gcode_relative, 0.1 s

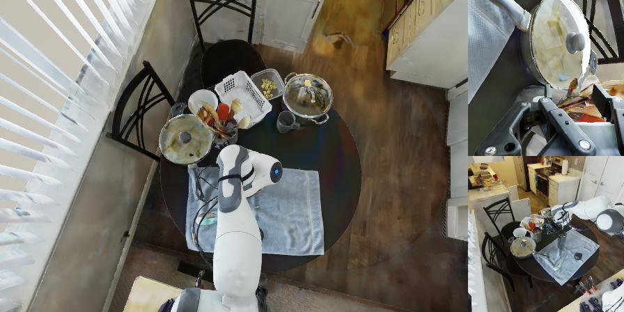R 733 173 238, 21 67 -71, 48 56 68, 54. Camera 474 24 1228, 25 9 -96, 30 -95 -1

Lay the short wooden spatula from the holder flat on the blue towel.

G91 G1 X3.8 Y-0.7 Z-0.1 A0.6 B-0.7 C-0.1 S55.4
